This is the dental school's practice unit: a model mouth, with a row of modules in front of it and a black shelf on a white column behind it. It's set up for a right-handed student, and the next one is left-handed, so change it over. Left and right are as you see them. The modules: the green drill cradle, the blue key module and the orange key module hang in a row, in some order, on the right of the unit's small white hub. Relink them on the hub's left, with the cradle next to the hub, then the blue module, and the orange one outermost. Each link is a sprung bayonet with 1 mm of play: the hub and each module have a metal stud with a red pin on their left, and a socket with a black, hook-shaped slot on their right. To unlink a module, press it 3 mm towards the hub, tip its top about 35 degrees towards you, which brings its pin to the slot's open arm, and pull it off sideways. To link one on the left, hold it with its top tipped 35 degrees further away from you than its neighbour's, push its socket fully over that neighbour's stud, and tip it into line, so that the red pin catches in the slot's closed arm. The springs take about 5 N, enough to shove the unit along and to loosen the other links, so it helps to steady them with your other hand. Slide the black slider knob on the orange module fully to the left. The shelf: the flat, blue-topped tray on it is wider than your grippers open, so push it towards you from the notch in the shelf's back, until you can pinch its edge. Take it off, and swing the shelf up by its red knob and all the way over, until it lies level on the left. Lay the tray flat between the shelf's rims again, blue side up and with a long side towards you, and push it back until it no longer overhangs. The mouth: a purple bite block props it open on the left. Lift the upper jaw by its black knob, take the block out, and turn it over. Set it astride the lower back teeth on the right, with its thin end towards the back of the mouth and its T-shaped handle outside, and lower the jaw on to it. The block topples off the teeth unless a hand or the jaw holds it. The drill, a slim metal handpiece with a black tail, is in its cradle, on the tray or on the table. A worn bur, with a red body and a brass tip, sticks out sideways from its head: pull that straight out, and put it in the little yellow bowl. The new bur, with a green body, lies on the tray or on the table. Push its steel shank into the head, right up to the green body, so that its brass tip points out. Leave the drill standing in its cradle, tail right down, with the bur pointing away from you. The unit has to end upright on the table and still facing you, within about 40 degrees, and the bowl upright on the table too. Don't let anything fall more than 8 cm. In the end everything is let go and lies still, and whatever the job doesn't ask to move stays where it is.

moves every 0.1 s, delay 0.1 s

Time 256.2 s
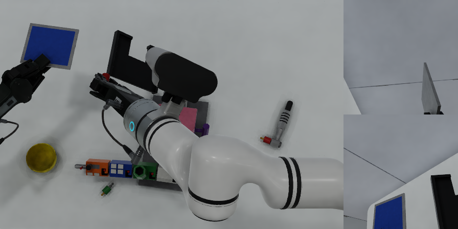C571 R468694333454563563575566490012e559649281 L446695344569500572501400500004e393651254

R489525506
R492521505
R496518504e493501500
R497519504e495500500
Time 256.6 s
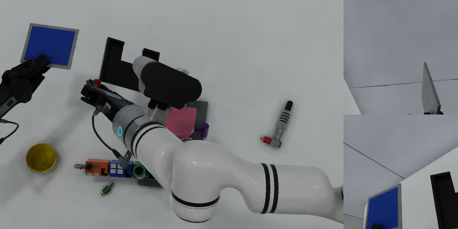C571 R464702334454563563575566490012e556652279 L446695344569500572501400500004e393651254

R498520504
R500514503
R502511503
R502511503
